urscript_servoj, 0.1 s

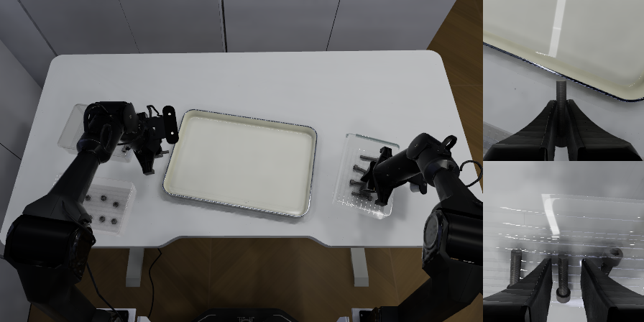R joints -12 106 -62 23 54 76, 332 -307 18, 8 29 -96, -97 23 -1, 23. L joints -8 104 -81 -9 61 75, 388 211 88, 17 -12 -98, -97 -19 -15, 7. Camera -14 -14 869, 44 2 -90, 1 -100 -2
servoj([-0.2037, 1.8510, -1.0884, 0.4061, 0.9366, 1.3237]) # right
rq_move(196) # right
servoj([-0.1409, 1.8084, -1.4193, -0.1657, 1.0662, 1.3174]) # left
rq_move(238) # left

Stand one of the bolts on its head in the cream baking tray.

rq_move(198) # right
servoj([-0.2977, 1.8514, -1.3822, -0.1752, 1.0740, 1.7029]) # left
rq_move(255) # left
